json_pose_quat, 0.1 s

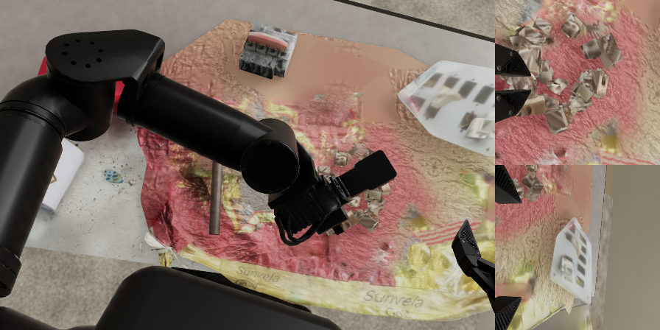R 380 -342 186, 80 20 -57, 25 -97 1, 103. L 336 -111 48, 24 -27 -93, -66 -75 5, 17. Camera 150 -1 859, 24 10 -97, 37 -93 0
{"right": {"position": [0.380, -0.342, 0.186], "rotation": [0.054, -0.879, -0.112, -0.460], "gripper": 0.103}, "left": {"position": [0.336, -0.111, 0.048], "rotation": [0.085, 0.922, -0.341, 0.162], "gripper": 0.017}}

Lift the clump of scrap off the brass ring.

{"left": {"position": [0.339, -0.114, 0.048], "rotation": [0.086, 0.922, -0.342, 0.162], "gripper": 0.020}}
